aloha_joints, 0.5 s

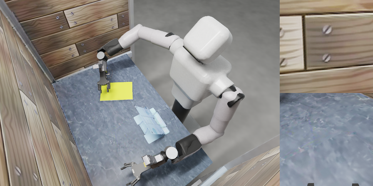R joints 39 71 -65 -61 71 -10 69, 446 -339 120, 38 85 -37, 85 -48 -21, 43. L joints 0 11 3 -102 -12 26 -3, 570 218 136, 95 -14 -27, -14 -99 2, 70. Camera 570 357 1075, -29 -48 -83, -86 51 0
[-0.002, 0.196, 0.060, -1.778, -0.204, 0.457, -0.060, 1.00, 0.677, 1.247, -1.137, -1.072, 1.241, -0.183, 1.212, 0.61]

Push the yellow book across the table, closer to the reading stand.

[-0.002, 0.196, 0.060, -1.778, -0.204, 0.457, -0.060, 1.00, 0.700, 1.236, -1.146, -1.003, 1.159, -0.213, 1.177, 0.62]
